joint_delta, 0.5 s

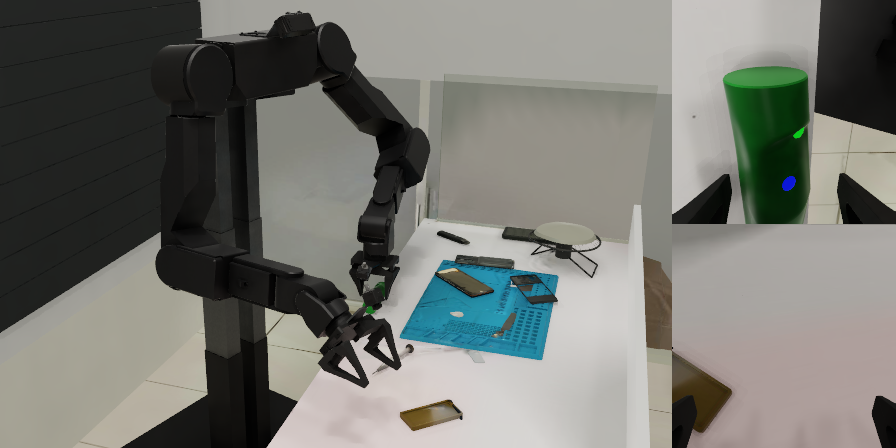R joints -6 10 0 -86 -1 1 34, 607 -275 123, 84 -8 -53, 0 -99 15, 99. L joints 20 -40 -77 104 29 -4 -71, 313 151 24, -1 -1 -100, -95 -30 1, 60. Torso joints 20. Base. Camera 1217 -1218 797, -56 75 -34, 80 60 0

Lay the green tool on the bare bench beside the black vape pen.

L500504499486500496512460
